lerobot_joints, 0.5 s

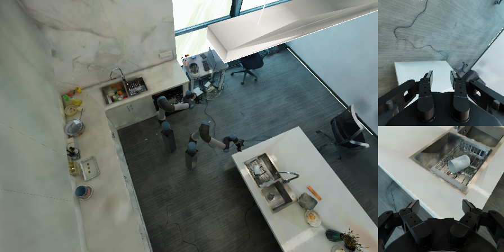R joints -240 -71 108 -167 -101 13, 418 -796 573, 15 -64 -76, -97 -23 0, 85. L joints -198 -78 108 -158 -115 -107, 623 81 640, 41 -57 -71, 87 0 50, 35. Camera -727 -806 2987, 35 29 -89, 64 -77 0
{"right_j1.pos": -239.9, "right_j2.pos": -70.9, "right_j3.pos": 108.2, "right_j4.pos": -166.8, "right_j5.pos": -101.0, "right_j6.pos": 12.8, "right_grip.pos": 100, "left_j1.pos": -197.8, "left_j2.pos": -78.4, "left_j3.pos": 108.0, "left_j4.pos": -158.2, "left_j5.pos": -114.8, "left_j6.pos": -106.9, "left_grip.pos": 42}

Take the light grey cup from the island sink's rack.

{"right_j1.pos": -246.3, "right_j2.pos": -62.7, "right_j3.pos": 107.5, "right_j4.pos": -181.4, "right_j5.pos": -103.0, "right_j6.pos": 11.9, "right_grip.pos": 100, "left_j1.pos": -197.8, "left_j2.pos": -78.4, "left_j3.pos": 108.0, "left_j4.pos": -158.2, "left_j5.pos": -114.8, "left_j6.pos": -106.9, "left_grip.pos": 41}
